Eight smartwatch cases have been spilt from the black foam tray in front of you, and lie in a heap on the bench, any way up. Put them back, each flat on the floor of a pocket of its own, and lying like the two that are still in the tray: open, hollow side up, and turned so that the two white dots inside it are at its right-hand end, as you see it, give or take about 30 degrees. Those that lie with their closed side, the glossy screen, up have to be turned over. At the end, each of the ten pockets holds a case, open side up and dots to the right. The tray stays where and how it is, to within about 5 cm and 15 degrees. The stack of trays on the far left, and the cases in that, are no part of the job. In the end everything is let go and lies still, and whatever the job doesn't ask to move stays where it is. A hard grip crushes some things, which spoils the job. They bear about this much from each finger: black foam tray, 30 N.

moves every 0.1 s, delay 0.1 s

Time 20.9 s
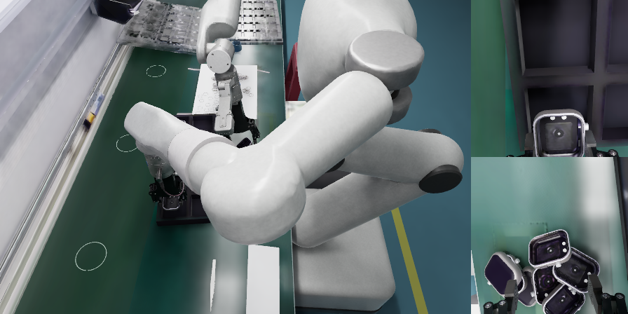C550 R508686414519596482402520502064e500588497 L461693372499600500600501508043e506592317

R506505491513487510500e485478447
R502505494512487510500
R503505494510490508500
R504505494509492506500e498485459
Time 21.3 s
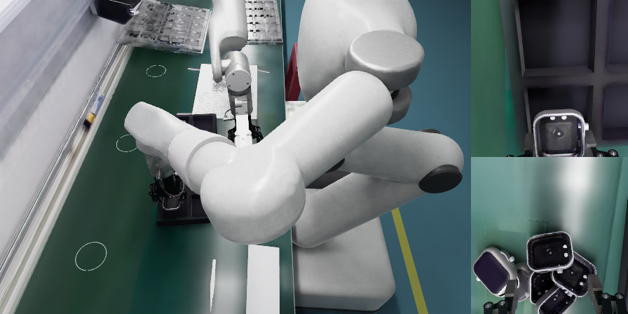C550 R510688411508600500401508489064e496583480 L462693372499600500600501508043e506592317

R505504494509492505500e500481456
R500503495509491508500
R501504495509492507500
R503503497506495504500e504493474
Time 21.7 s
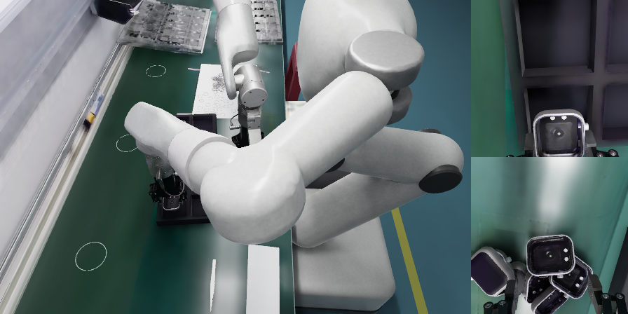C550 R511690410499599513402502479064e496579466 L462693372499600500600501508043e506592317

R502501498502498501500e503492486
R498499500
hold
hold
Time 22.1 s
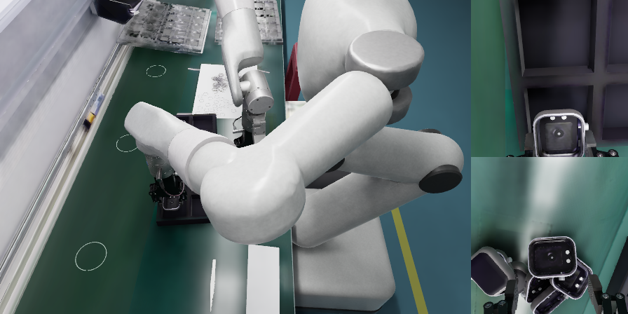C550 R512690409498599515403501478064e497578462 L462693372499600500600501508043e506592317

hold
R498510503498499501500 L501507501500499499490
R497521507496499501500 L501515502
R501522509 L503517503
R503518507 L503514502
